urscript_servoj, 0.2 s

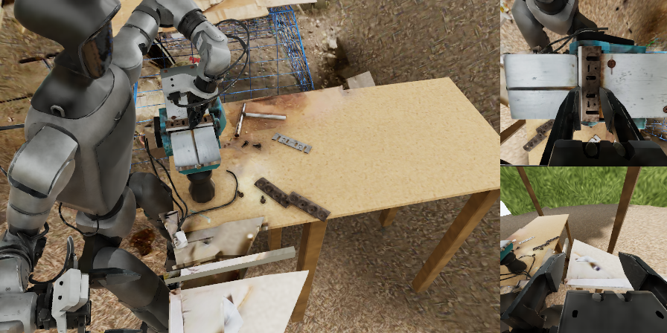R joints 15 -15 -72 -38 23 47 80, 168 -285 226, 90 36 -25, 36 -93 -5, 80. L joints -80 100 -84 -26 -17 -37 -81, 119 181 162, -38 -15 -91, -40 92 1, 26. Camera 394 -490 849, -12 62 -77, 98 18 -1
servoj([0.2641, -0.2555, -1.2512, -0.6701, 0.3943, 0.8209, 1.3980]) # right
rq_move(0) # right
servoj([-1.4010, 1.7440, -1.4746, -0.4590, -0.2975, -0.6461, -1.4174]) # left
rq_move(172) # left

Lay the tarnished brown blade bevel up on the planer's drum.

servoj([-1.4017, 1.7426, -1.4654, -0.4543, -0.2999, -0.6532, -1.4166]) # left
rq_move(208) # left
